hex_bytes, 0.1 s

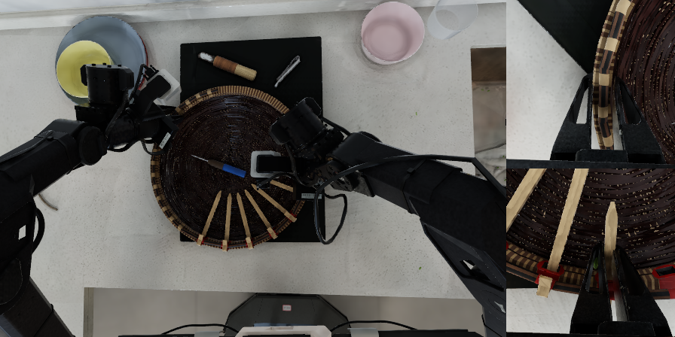R 18 657 33, -26 96 1, 5 0 100, 7. L -221 658 145, 33 88 33, 72 0 -70, 14. Camera 706, -10 99 5, 100 10 0

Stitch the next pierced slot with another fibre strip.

8387FE8108017F5803FFF800800800800800800FFF
